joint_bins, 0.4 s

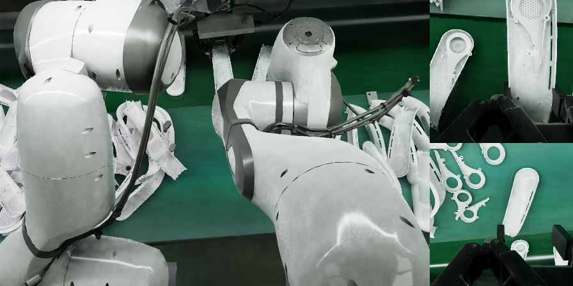R joints -16 -40 43 -164 33 141 -1, 359 -105 212, 23 -2 -97, 4 100 -1, 59. L joints -7 36 -11 -94 3 124 -27, 625 30 101, -13 -3 -99, -15 99 -1, 48. Camera -96 11 939, 47 3 -88, 2 -100 -2

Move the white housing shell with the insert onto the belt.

127 127 129 128 129 128 127 169 125 152 133 155 132 132 129 22
